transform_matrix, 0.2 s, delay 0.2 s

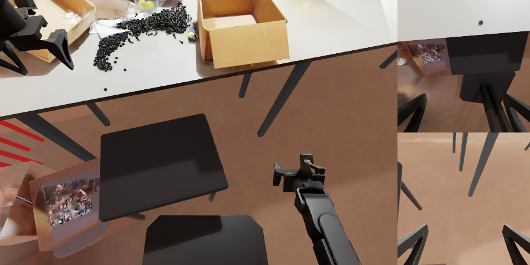R 421 -292 -135, 82 -11 -56, -3 -99 14, 99. L 547 375 181, 0 0 -100, 17 -98 0, 100. Base. Camera 218 24 455, 50 1 -87, 0 -100 -1
right matrix: 0.569 -0.034 0.822 0.421 0.097 -0.989 -0.108 -0.292 0.817 0.141 -0.560 -0.135; gripper: 0.099
left matrix: 0.985 0.174 -0.001 0.547 0.174 -0.985 0.005 0.375 0.000 -0.005 -1.000 0.181; gripper: 0.100
base: 0.000 0.000 0.000

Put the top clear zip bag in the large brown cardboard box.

left gripper: 0.099
base: 0.019 0.006 -0.018
